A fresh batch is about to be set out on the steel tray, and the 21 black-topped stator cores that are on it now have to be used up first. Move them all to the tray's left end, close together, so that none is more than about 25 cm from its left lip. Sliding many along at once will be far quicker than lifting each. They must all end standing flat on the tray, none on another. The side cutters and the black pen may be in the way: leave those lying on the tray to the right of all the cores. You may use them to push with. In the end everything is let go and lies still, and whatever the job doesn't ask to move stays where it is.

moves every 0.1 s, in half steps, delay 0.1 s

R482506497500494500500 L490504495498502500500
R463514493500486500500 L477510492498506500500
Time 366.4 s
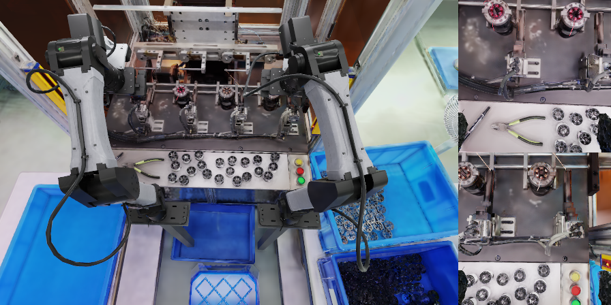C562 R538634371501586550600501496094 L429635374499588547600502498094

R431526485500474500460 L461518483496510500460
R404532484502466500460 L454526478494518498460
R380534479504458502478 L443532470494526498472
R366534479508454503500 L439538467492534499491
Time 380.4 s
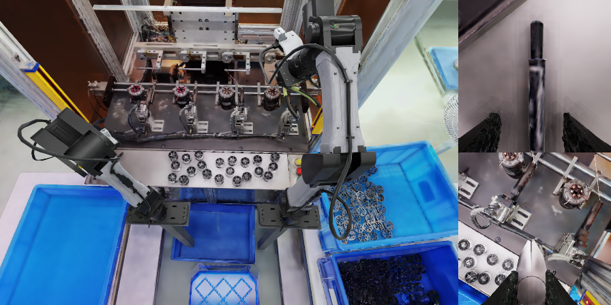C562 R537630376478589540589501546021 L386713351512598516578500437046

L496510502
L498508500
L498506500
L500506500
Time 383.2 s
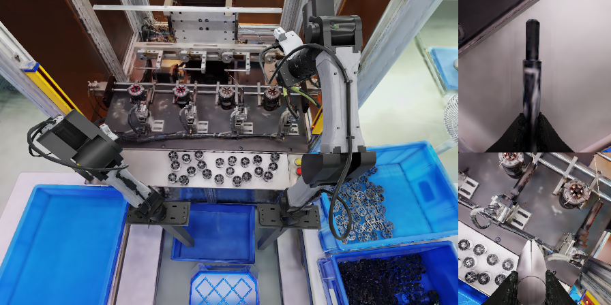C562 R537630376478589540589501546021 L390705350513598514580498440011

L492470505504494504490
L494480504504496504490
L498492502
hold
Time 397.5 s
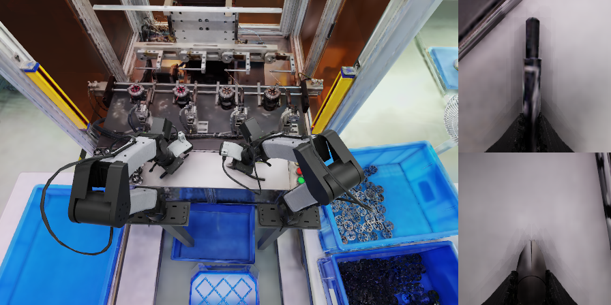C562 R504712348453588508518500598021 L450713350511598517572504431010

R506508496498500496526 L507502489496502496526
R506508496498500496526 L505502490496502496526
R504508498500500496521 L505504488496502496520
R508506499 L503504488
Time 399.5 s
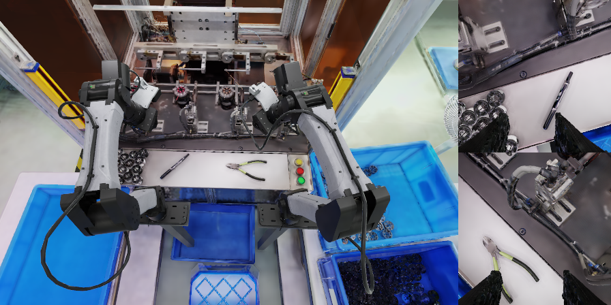C562 R527654364470587540580500560045 L437656365510593536595501470035

R569426507492550495500 L458414531510476497500
R556438500494540494500 L466432523510480499500
R539458489496526496500 L479456512506486500500
R527470486498516496500 L484468505506490502500
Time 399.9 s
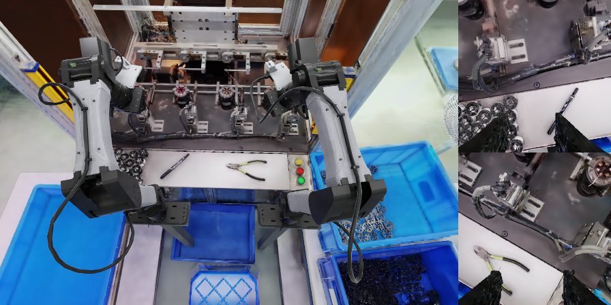C562 R534645367478588541590502543045 L432648369509592539598499479035

R521478484500510496500 L488474501506492502500
R517476489502508496500 L486474503508494503500
R517474491504508496500 L486472505508494503500
R517474493506508496500 L487472507508494505500
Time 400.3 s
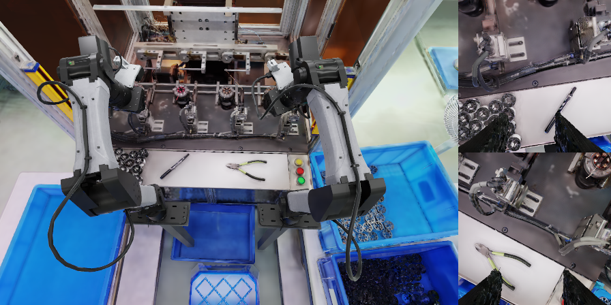C562 R534645366479589539591503541045 L432647369509592539598498480035

R513478493506506496500 L489476507508496505500
R509486493 L490488503504496504500
R506490494 L492496501
R504490496 L494496500
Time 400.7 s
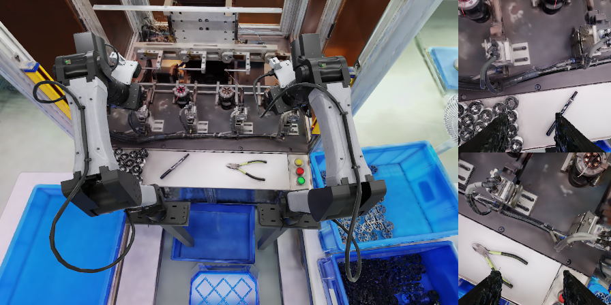C562 R536644366482590541592501539045 L431645369508591541598499482035

R502492496 L494496500
R500494498 L496498500
hold
hold
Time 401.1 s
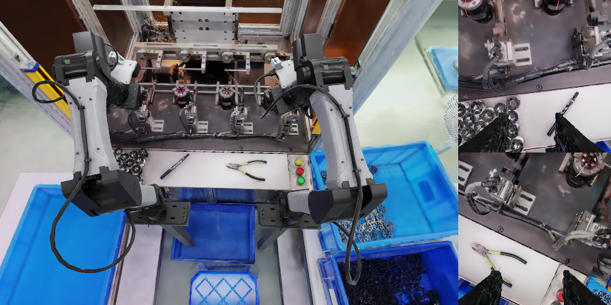C562 R536643365482589542592500538045 L431644369507591542598500482035

hold
hold
hold
hold
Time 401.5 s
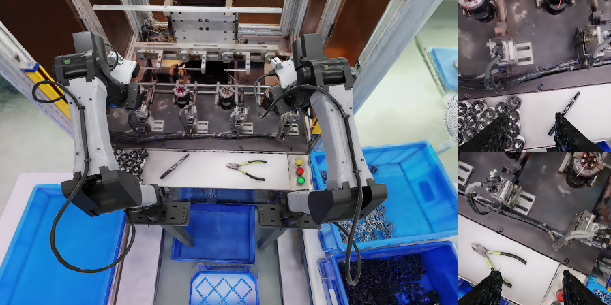C562 R536643365482589542592500538045 L431644369507591542598501483035

hold
hold
hold
hold
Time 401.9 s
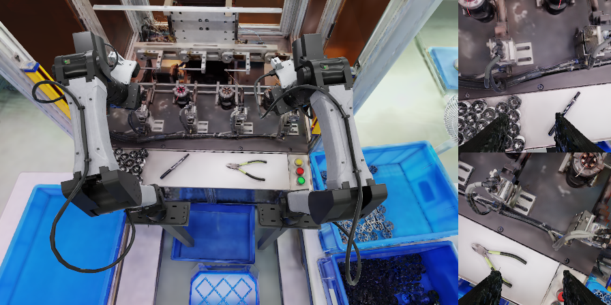C562 R536643365482589542592500538045 L431644369507591542598501483035

hold
hold
hold
hold
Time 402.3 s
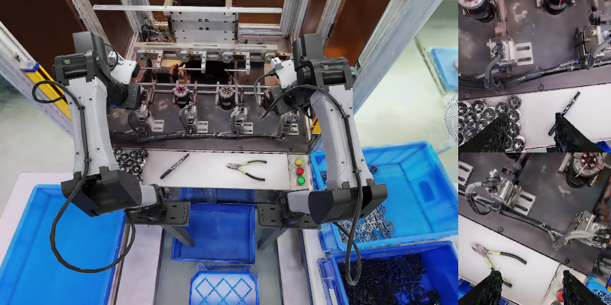C562 R536643365482589542592500538045 L431644369507591542598501483035

hold
hold
hold
hold
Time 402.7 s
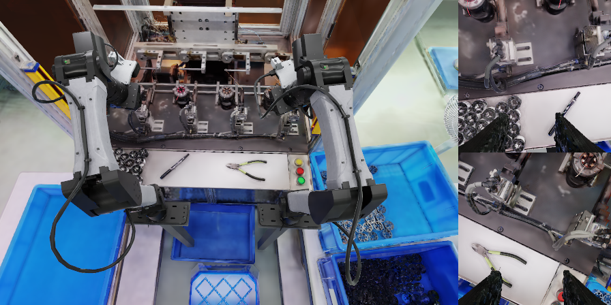C562 R536643365482589542592500538045 L431644369507591542598501483035

done
